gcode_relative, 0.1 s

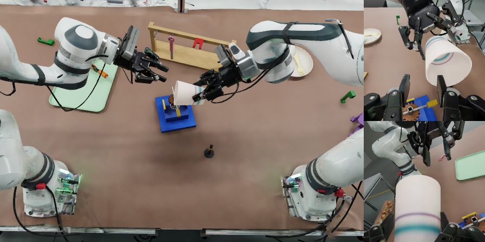R 238 -42 303, -28 86 -44, 90 7 -42, 70. L 288 63 341, -14 -88 -45, -99 14 4, 38. Camera -262 6 1100, 44 -1 -90, 1 -100 2

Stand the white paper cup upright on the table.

T1 G91 G1 X-0.3 Y0.2 Z0.5 A0.1 B0.1 C0.1 S30.2
T2 G91 G1 X0.0 Y0.0 Z0.0 A0.0 B0.0 C0.0 S37.6
